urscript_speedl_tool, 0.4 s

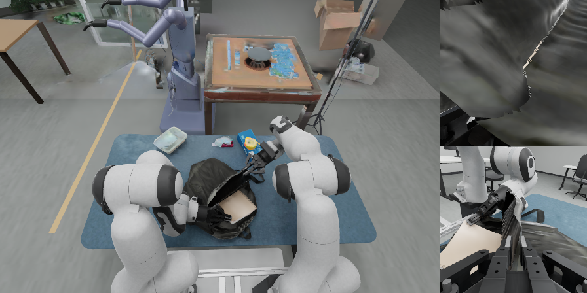R 156 937 587, -80 34 -50, -56 -11 82, 10. L 67 1030 383, 96 28 -5, 26 -79 55, 5. Camera 1133, 2 78 62, 100 -3 0

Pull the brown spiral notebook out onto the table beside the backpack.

speedl(in_tool([0.002, 0.000, 0.000, 0.00, 0.00, 0.00]), a=5) # right
rq_move(254) # right
speedl(in_tool([-0.002, -0.018, 0.001, -0.02, 0.12, 0.00]), a=5) # left
rq_move(255) # left
